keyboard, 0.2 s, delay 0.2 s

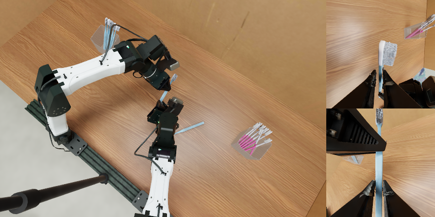R -4 782 227, -11 48 87, 82 54 -20, 11. L 23 759 287, 56 79 -25, 51 -57 -65, 15. Camera 946, 1 97 26, 100 -1 0

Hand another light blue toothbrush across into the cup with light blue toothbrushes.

R> r1 z25 L> x15
